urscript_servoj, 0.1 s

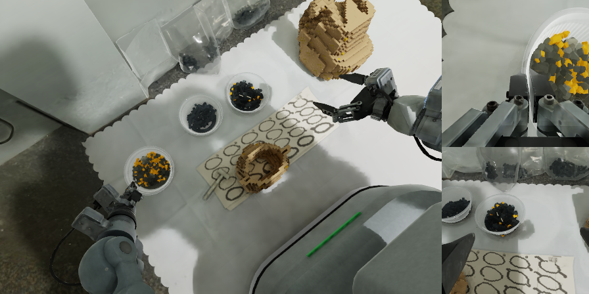R joints -113 72 27 123 13 -15 4, 309 -208 248, 81 12 -57, 14 -99 0, 101. L joints 72 -56 -22 -79 -52 32 1, 445 343 72, 57 -18 -80, 11 -95 29, 3. Camera 244 164 790, 18 -13 -97, -60 -80 0
servoj([-1.9770, 1.2619, 0.4752, 2.1517, 0.2193, -0.2566, 0.0617]) # right
rq_move(0) # right
servoj([1.2514, -0.9805, -0.3850, -1.3743, -0.9131, 0.5639, 0.0159]) # left
rq_move(248) # left

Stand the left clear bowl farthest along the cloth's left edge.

servoj([1.1467, -0.9496, -0.3273, -1.2753, -0.9804, 0.5539, 0.0113]) # left
rq_move(255) # left
